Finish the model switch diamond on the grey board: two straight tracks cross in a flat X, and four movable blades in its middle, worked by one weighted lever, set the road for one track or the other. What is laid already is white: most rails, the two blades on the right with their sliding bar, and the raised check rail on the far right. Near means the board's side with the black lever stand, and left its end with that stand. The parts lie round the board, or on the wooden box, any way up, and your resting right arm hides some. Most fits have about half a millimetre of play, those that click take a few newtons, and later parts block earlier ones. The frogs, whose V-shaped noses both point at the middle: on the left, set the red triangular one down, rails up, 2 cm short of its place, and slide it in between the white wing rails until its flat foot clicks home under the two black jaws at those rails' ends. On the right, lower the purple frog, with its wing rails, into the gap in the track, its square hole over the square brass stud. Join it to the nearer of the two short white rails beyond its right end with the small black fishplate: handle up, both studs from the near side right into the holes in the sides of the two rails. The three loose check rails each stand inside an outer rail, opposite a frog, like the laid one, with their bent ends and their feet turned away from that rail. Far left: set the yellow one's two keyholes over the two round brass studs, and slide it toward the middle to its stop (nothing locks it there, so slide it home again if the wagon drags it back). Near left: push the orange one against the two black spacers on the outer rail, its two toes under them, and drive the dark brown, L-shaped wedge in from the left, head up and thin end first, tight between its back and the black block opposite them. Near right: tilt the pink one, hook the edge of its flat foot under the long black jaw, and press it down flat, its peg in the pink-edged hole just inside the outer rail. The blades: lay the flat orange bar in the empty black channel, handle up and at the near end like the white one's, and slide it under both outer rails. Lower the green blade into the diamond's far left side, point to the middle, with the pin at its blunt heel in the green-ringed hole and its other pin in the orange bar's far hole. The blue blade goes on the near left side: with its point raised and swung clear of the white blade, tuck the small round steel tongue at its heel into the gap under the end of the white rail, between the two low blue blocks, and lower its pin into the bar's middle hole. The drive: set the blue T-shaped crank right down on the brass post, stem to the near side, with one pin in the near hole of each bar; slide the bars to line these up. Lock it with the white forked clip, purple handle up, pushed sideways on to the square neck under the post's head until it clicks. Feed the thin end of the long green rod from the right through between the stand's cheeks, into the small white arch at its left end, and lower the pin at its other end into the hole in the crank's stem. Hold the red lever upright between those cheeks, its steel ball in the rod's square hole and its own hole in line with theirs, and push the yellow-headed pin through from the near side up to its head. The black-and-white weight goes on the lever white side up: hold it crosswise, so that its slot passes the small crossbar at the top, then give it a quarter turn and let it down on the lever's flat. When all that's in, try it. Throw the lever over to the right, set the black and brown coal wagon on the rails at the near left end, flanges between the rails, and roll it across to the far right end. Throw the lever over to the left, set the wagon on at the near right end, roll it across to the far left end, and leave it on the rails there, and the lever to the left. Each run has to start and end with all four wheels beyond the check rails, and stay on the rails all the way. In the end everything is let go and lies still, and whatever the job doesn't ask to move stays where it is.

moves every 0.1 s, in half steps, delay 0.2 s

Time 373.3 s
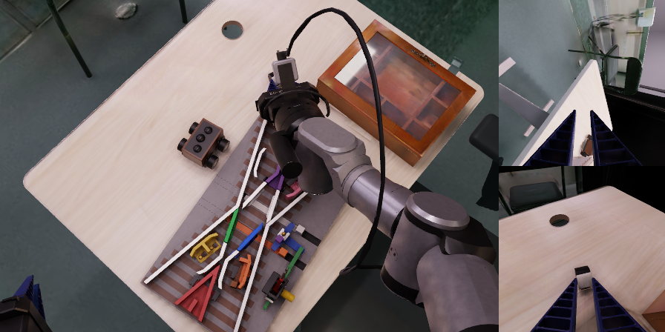C571 R513753385479551583596497526022e557674281 L406732277474557578481418554020e396660169

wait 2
R500480498
R500458498
R500438484494498492490
R496432466487494487490
R490432455480490481490
R487434450475490477490
